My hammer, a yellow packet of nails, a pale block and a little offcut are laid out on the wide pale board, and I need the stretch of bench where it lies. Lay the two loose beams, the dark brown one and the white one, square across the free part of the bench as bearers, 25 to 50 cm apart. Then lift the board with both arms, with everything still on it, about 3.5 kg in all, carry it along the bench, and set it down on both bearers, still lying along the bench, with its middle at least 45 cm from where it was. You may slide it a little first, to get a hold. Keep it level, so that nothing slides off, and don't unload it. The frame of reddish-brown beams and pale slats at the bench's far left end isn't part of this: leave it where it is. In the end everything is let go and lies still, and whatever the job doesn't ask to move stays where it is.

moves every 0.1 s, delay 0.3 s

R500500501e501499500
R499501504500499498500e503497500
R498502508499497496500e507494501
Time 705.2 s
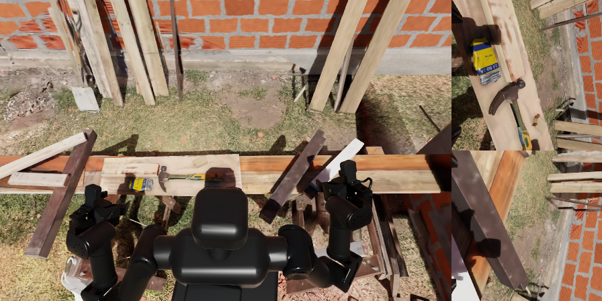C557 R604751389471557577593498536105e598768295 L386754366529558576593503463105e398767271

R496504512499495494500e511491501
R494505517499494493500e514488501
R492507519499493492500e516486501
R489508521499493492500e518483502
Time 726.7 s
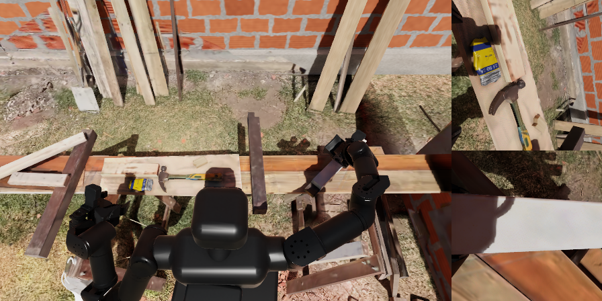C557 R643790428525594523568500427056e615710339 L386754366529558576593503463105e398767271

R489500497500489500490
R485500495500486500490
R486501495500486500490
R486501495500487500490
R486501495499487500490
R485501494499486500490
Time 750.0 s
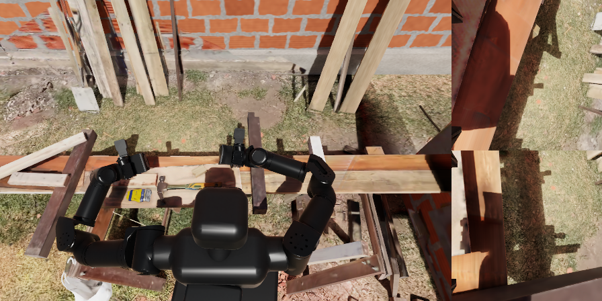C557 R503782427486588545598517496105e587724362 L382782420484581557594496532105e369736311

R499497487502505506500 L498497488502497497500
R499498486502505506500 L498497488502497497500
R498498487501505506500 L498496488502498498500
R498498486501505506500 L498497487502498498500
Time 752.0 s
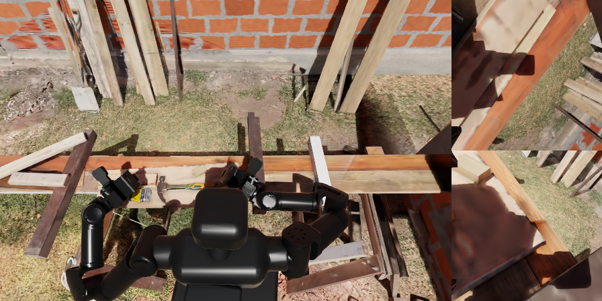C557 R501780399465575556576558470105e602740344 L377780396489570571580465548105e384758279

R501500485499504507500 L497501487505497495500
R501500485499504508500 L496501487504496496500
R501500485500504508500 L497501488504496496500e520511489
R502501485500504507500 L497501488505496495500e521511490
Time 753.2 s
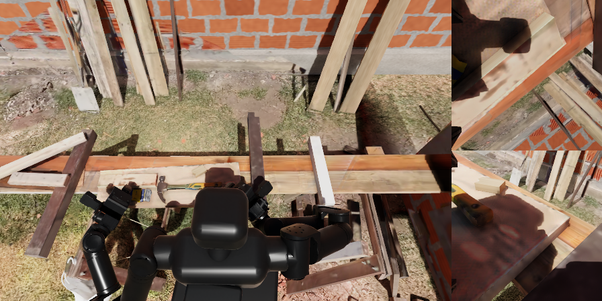C557 R502779381453562562548577459105e606750330 L374781382490556582563440549105e405767263

R501507488503506508500 L497507490507497491500e511495485
R501509490502505506500 L497509491504498494500
R502513493502505504500 L497511495503498493500
R502514498505507504500 L497511498505499491500
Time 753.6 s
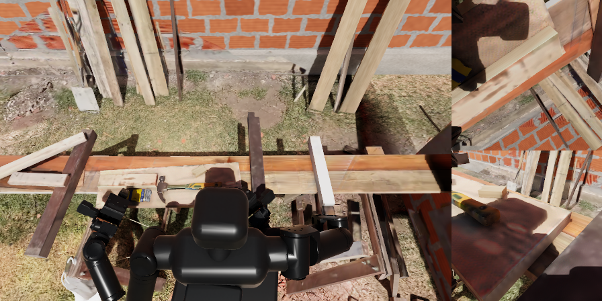C557 R503779376451556567536583458105e606754324 L373781378491550586555430546105e411768259

R502516497504507504500 L497513497505498490500e500494492
R501517497504506504500 L499514498505499490500e497492491
R502516499506507504500 L500517497504500490500
R502517499506507504500 L498517498504499490500
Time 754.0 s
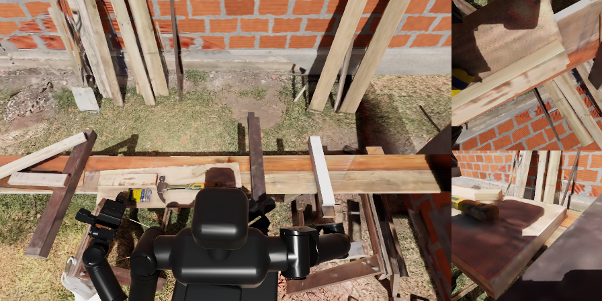C557 R503783374453548574526588460105e604760318 L372785376494545589546422542105e414767256

R502517499506508504500 L498515499506499489500
R503518500506508504500 L499515501507499488500e495497499
R501515500506507503500 L498514501505499490500e492494497
R502513505507508503500e484515480 L498513503505500491500
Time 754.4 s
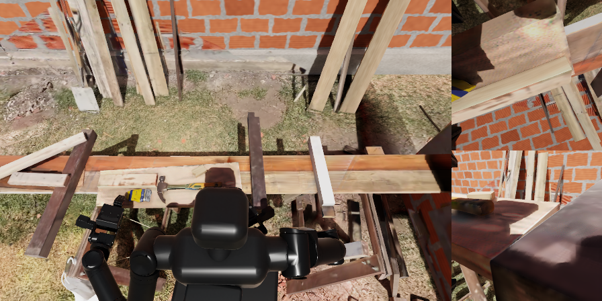C557 R504789374458537583515593466105e599766312 L371791375500538593532412535105e413766255

R501509511509509503500e481516478 L498510506508500491500
R503510509505508501500 L498508506506500493500
R502506510505506501500 L499505507505501495500e491498504
R502502512507506501500 L499501509506501495500e489497504
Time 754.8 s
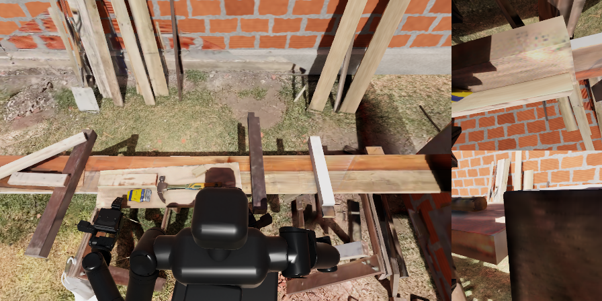C557 R503793375464527589508596474105e594771307 L370794376503529596521406528105e411765255

R502502513506506500500e485509488 L499504507505500496500
R501502512505506500500e485509486 L499505507505500496500
R503501508504505500500 L499502506504500497500
R502501507504504500500 L500502505503500497500
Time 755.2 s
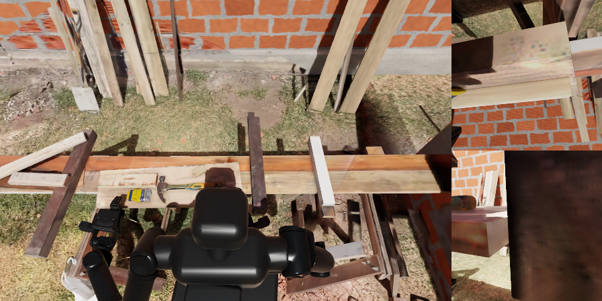C557 R503795378471519594505598481105e588775303 L369795379506521598514403520105e409766258

R502500509505504501500 L500501505504500497500e493498503
R502501509504504501500 L500501506504501497500e491497503
R503501508503504500500e490504489 L500503505502501498500
R502500508503504500500e490504488 L500503504502500498500
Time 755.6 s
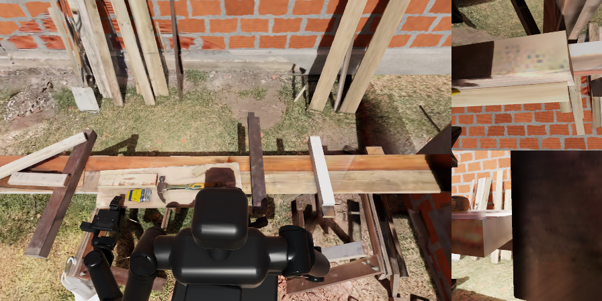C557 R503796381476514596503599487105e583777300 L369796381506515599510401514105e408767260

R503501507503504500500 L501501505503500498500
R502500506503503500500 L500501504503500498500
R502501506503502500500 L500501504503501498500
R502500504 L500501503
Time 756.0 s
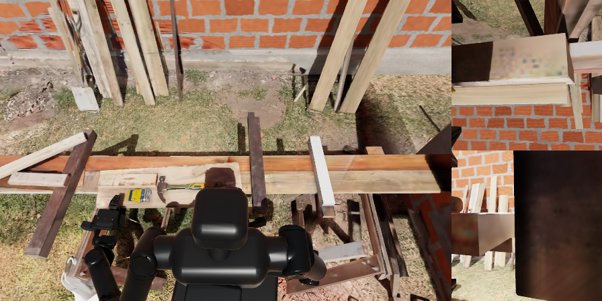C557 R503796384480510598501600491105e579779297 L368796383507510599507401510105e406767261

R502500504502502499500e495502493 L501502503
R501500504502502500500e493502492 L501501503501500499500
R502501504502502500500 L501500503502500498500
R502501505 L500500503e496498501
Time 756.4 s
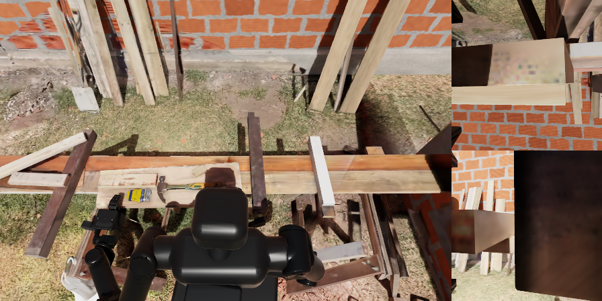C557 R503796385482506598501600494105e577780296 L368796384508507599506400507105e405767263

R502500505502502500500 L501501503502500499500e495498501
R502499505502502500500 L501502502502500499500
R502500504502502500500 L501503501
R502500504502502499500 L500501502501501499500
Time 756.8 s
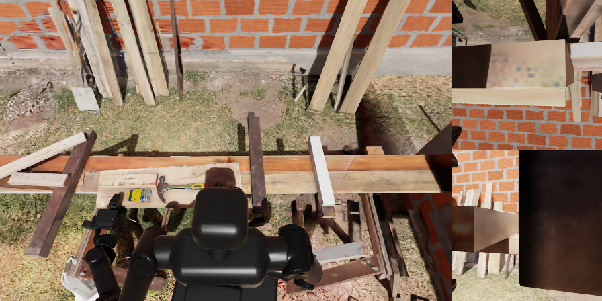C557 R503797386484505599501600496105e575780295 L368796385508505600504400505105e404767264

R502500504502503499500 L500500503502501498500
R502499505502502500500e493502495 L500501503
R502499505502502500500e494501495 L501501502
R503500504502502500500 L501500503502500499500
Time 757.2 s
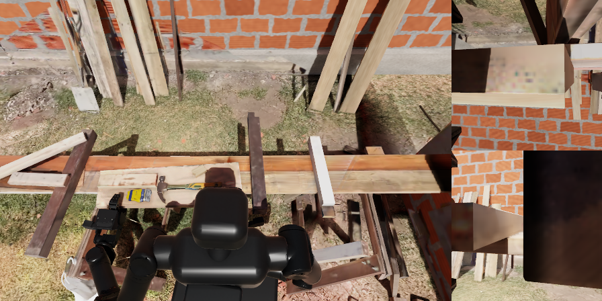C557 R503797387486503599500600497105e574781294 L367797386508503600503400503105e403767265

R502499504 L501500502
R502500503 L501501502
R502500502
R501499502
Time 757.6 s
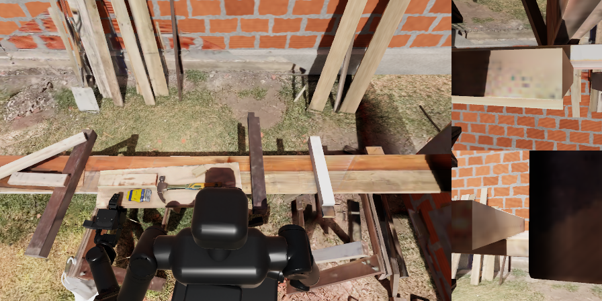C557 R503797388488501599500600499105e572781293 L367797386508501600501400501105e403768266

R501499502
R501499502
R501499501
hold
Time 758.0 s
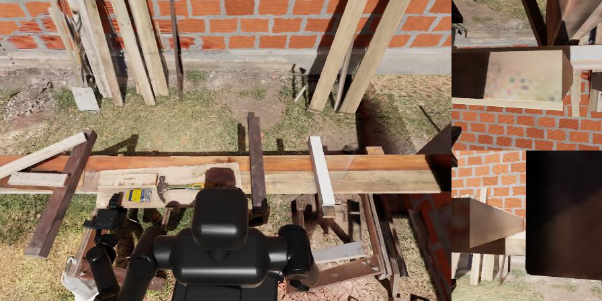C557 R504797388488500599500600500105e571781293 L367797387508501600501400501105e403768266

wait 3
R500500500500501500460 L500500500500500500460
R500500500500501500460 L500500500500500500460
R500501500500500500460 L500500500500500500460
R500501500500500500460 L500500500500500500460
R500501500500500500460 L500500500500500500460
R500500500500500500460 L500500500500500500460
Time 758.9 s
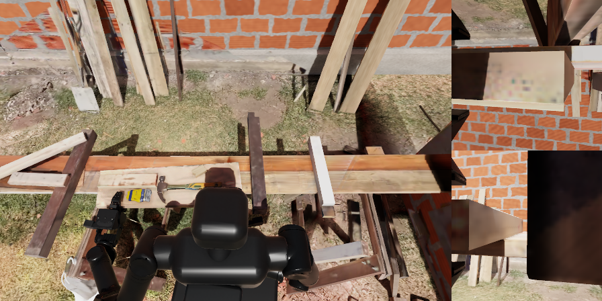C557 R504797388489500599500600500073e571782293 L367797387508501600501400501072e403768266

R500499500500500500460 L500500500500500500460
R500499500500500500460 L500500500500500500460
R500499500500500500460 L500500500500500500460
R500493500504500500490 L500494500503500500490
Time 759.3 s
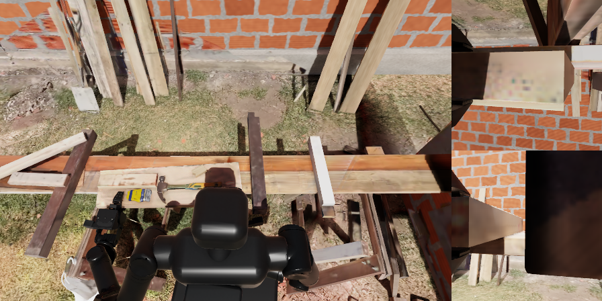C557 R504797388489500599500600500051e571782293 L367797387508501600501400500053e403768266

R500487500507500500490 L500488500506500500490
R500481500509500500490 L500483500509500500490
R500478501510500501460 L500479501510500500460
R500478501507500501460 L500479502506500500460
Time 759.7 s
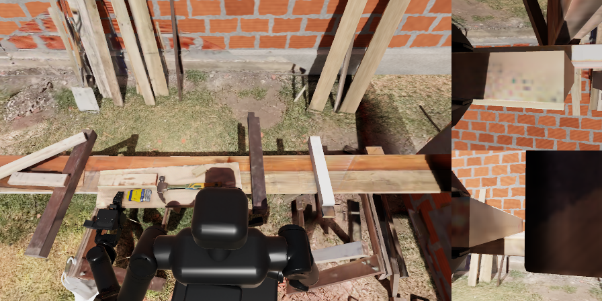C557 R504796388489498599501600503049e571782293 L367796386508498600501400498051e403768266

R501479502504500500460 L501479502503500500460
R501475501504500500460 L501475502504501500460
R501472501505500501460 L501471502505501500460
R500468502506500501490 L500467502505500500490
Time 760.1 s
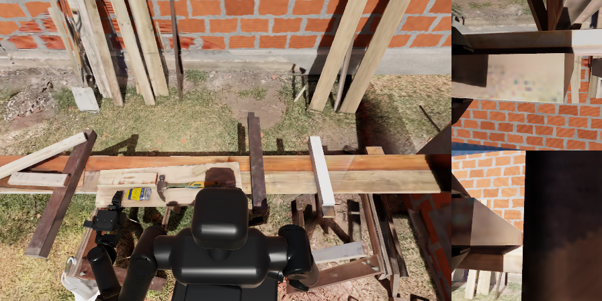C557 R504792388488492599501600508046e571782293 L368792386508492599501400492048e404768266

R499465502507500501490 L500463502507500501490
R499464502508500501490 L500461503508500501490
R499467501507500501490 L499461503507500500490
R499467501507499501490e501500497 L500462502507500500490
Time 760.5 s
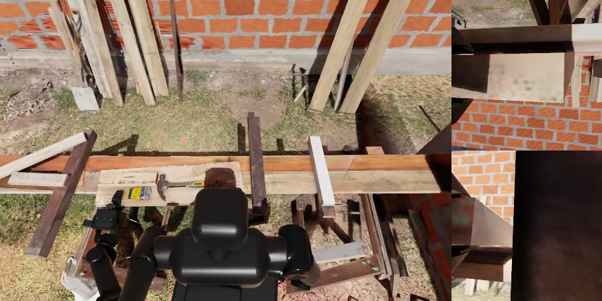C557 R505789388489494599501600506047e573781294 L368790386508495600500400495048e405768264

R500466501506499501490e501500497 L500462502507501500490
R501467500506500501490 L501462503506501500490
R501469500506500502490 L502462502506501501490
R501468500506500501490 L502460502507501501490
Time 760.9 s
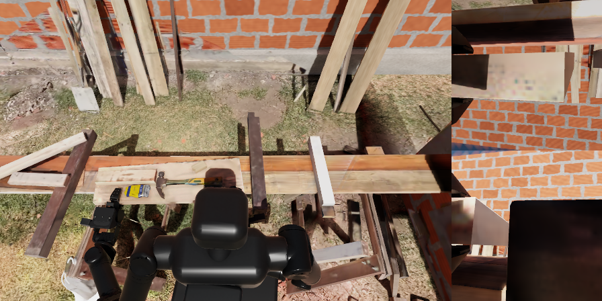C557 R505782388488493599502600508047e573781294 L369784386508493600500400493048e405767263

R501467501506500501490 L502461502507500500490
R501467501506500501490 L501461502507500500490
R501467501506500501490 L502461502507501500490
R501467501506500501490 L502461501507501501490
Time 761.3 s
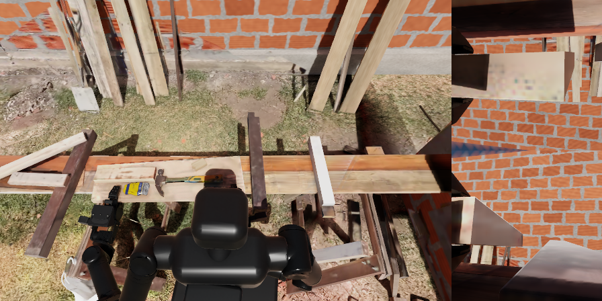C557 R505776388489493599501600508047e574781294 L369778386508494600501400494048e405766262

R501468501506500501490 L502461501507501501490
R501468501506500501490 L502460502507501501490
R501474501505500501490 L502466502506501500490e495495497
R501479500505500501490 L502472501506501500490e495495498
